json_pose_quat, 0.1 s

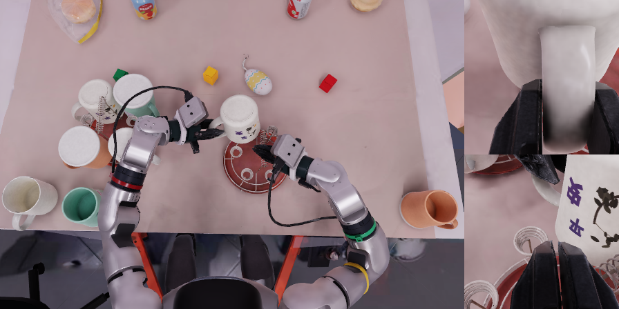R 329 -84 171, 47 78 -41, 86 -51 2, 3. L 392 6 142, 22 -85 -48, -92 -35 20, 19. Camera 137 -5 853, 26 -3 -97, -2 -100 2
{"right": {"position": [0.329, -0.084, 0.171], "rotation": [0.262, -0.728, -0.419, -0.474], "gripper": 0.003}, "left": {"position": [0.392, 0.006, 0.142], "rotation": [0.360, 0.735, -0.444, 0.365], "gripper": 0.019}}

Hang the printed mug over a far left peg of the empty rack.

{"right": {"position": [0.330, -0.091, 0.163], "rotation": [0.259, -0.743, -0.408, -0.463]}, "left": {"position": [0.389, 0.004, 0.135], "rotation": [0.337, 0.735, -0.457, 0.370], "gripper": 0.000}}
